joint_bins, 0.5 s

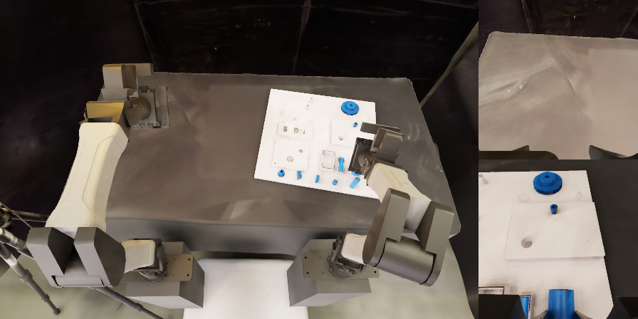R joints -21 73 31 -2 -5 -5, 288 -351 31, 68 -17 -71, -25 -97 0, 29. L joints -1 73 72 -43 -1 -1, 333 248 212, 72 0 -69, 0 -100 0, 73. Camera -145 14 821, 51 0 -86, -1 -100 -1

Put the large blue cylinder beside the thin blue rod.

144 110 148 92 137 139 1 128 128 128 128 128 128 252
